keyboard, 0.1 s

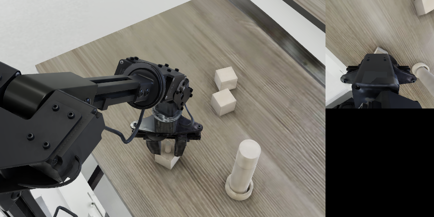R 8 560 343, 1 100 5, 100 -1 -6, 21. Camera 603, 0 81 59, 100 0 0

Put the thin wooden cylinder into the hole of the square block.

> f1
